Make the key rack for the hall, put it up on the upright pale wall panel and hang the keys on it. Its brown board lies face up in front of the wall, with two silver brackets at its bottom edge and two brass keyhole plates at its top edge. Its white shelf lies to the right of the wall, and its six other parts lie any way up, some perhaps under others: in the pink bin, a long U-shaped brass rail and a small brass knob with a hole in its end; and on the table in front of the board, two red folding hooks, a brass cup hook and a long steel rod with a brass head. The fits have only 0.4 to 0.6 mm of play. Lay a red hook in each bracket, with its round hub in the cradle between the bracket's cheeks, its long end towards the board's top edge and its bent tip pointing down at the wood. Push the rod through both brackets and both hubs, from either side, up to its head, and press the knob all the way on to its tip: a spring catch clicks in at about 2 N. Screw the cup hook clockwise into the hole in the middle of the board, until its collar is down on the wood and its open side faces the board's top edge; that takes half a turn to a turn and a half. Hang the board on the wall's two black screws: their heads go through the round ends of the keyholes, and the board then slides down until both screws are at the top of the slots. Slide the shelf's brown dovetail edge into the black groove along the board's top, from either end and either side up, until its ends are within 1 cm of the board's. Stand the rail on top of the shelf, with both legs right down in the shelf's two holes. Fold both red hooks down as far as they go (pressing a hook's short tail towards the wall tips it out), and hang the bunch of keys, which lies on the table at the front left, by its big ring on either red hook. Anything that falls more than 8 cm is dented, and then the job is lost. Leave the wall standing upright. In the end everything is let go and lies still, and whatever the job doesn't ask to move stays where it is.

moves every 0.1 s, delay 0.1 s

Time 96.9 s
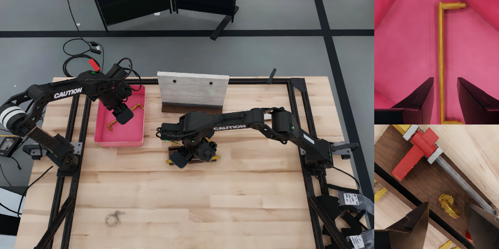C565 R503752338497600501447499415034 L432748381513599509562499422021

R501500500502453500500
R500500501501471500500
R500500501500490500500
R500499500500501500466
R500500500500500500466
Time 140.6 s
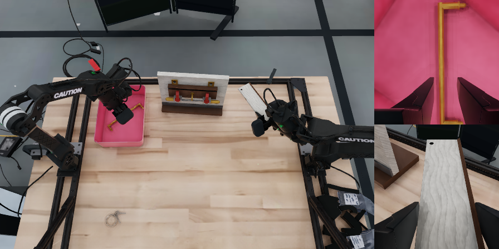C565 R568734375459558571585495553053 L432748381513599509562499422021

R496488500501479500490
R496487500500479500490
R496487500500479501490
R496487500500479501490
R496487499501479501490
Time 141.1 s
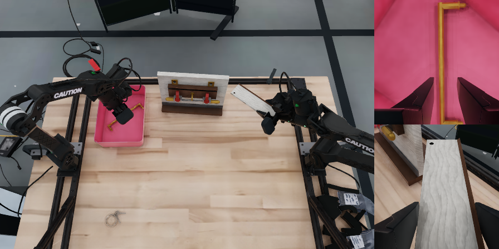C565 R566728375436558551561497579053 L432748381513599509562499422021

R496487499501479500490
R496487500501479500490
R497487500500480500490
R497487500500480501490
R495487501501479501490
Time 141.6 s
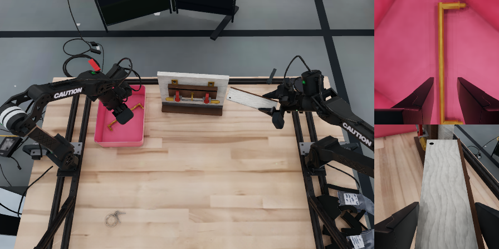C565 R565722375422557525530499595053 L432748381513599509562499422021

R493487501501479501490
R494491502500487500490
R495496502500494500490
R496499502
R495499501500498500490
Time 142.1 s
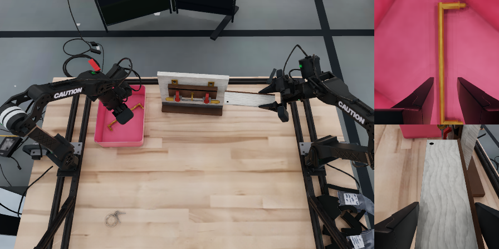C565 R562718375418556509510499599053 L432748381513599509562499422021

R495499501
R497499501500498500490
R496499502
R496500502
R495500502
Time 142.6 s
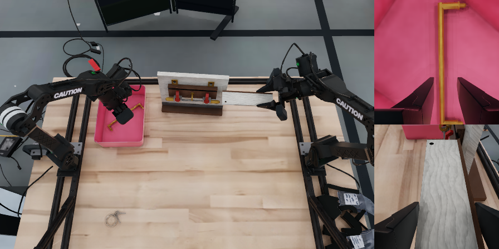C565 R560718376417556507507499600053 L432748381513599509562499422021

R495499502
R495500502
R496500502
R498500501
hold
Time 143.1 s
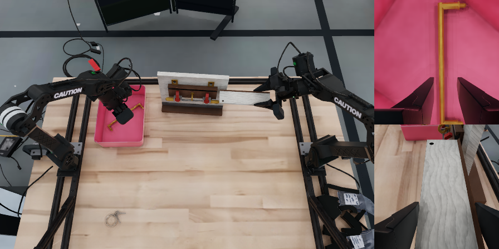C565 R558718377417556507508499600053 L432748381513599509562499422021

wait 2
R498500500
R496499500
R496499501
R497499500
R497499500
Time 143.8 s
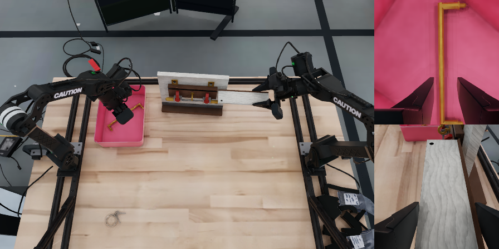C565 R556717377418556507508499600053 L432748381513599509562499422021

R497500500
R497499501
R498500501
R498500500
R498500500
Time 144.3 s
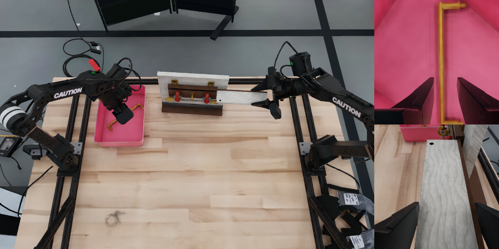C565 R555717377418556507508498600053 L432748381513599509562499422021

R497500500
R496500501
R495500501
R495500500
R495499500
